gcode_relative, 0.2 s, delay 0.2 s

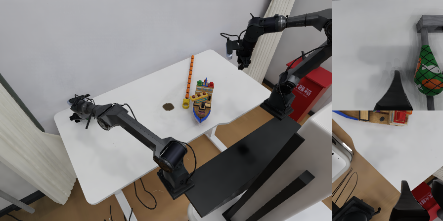R 208 -249 307, 14 -15 -98, 75 -63 20, 38. L 588 460 20, 45 -6 -89, -13 -99 0, 60. Camera -257 508 932, 53 -37 -77, -57 -82 0

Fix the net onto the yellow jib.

T1 G91 G1 X0.0 Y0.0 Z0.0 A0.0 B0.0 C0.0 S36.9
T2 G91 G1 X-0.3 Y0.5 Z0.6 A0.3 B0.0 C0.0 S0.0
